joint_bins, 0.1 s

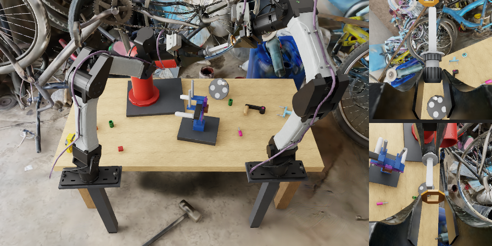R joints 11 79 104 -74 -45 -76, 282 -180 828, 32 78 -53, 86 -2 50, 36. L joints -35 107 69 55 60 16, 325 -72 745, -10 -98 15, -87 2 -49, 28. Camera -578 26 1402, 66 -3 -75, -4 -100 0

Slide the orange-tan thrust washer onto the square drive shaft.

130 127 126 130 130 130 0 128 128 128 128 128 128 0
